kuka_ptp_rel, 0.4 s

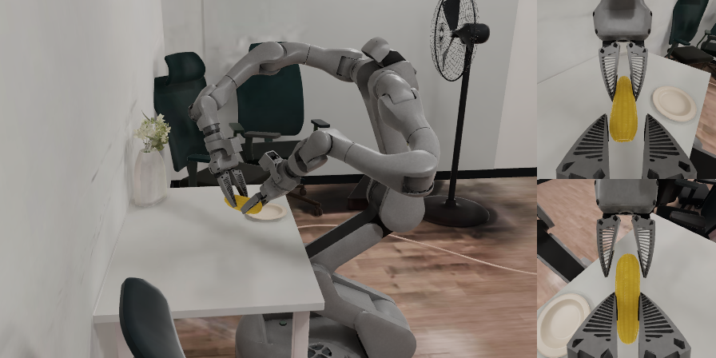R joints 34 -11 -136 -65 62 16 65, 462 56 122, -32 39 -86, 77 64 0, 43. L joints 86 66 -8 -144 -64 58 -7, 418 101 119, 44 -55 -70, -78 -63 0, 76. Camera 566 1778 829, -11 -93 -34, -99 12 0

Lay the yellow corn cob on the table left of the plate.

R: PTP_REL {A1 0.22, A2 0.07, A3 -0.39, A4 -0.21, A5 0.21, A6 0.06, A7 -0.25}
R: GRIP(0.0)
L: PTP_REL {A1 -0.25, A2 -0.07, A3 0.12, A4 -0.14, A5 -0.19, A6 0.24, A7 0.61}
L: GRIP(6.2)
